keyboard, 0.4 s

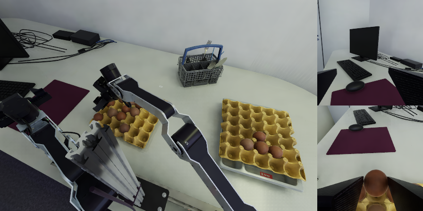R -264 501 431, -71 64 31, 40 0 91, 40. L -514 402 353, -76 2 65, 65 -2 76, 88. Camera 627, 0 79 62, 100 0 0

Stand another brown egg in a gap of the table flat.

R> d1 f32 x5
